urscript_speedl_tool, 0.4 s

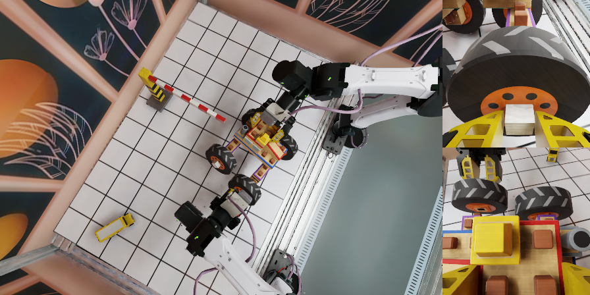R 129 710 182, -57 51 -64, -74 0 67, 63. L 55 782 -13, 56 60 57, 73 -2 -69, 20. Camera 924, 0 98 18, 100 0 0

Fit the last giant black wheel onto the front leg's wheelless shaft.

speedl(in_tool([0.000, 0.000, 0.000, 0.00, 0.00, 0.00]), a=5) # right
rq_move(117) # right
speedl(in_tool([-0.002, 0.001, 0.001, -0.01, 0.00, 0.00]), a=5) # left
rq_move(237) # left
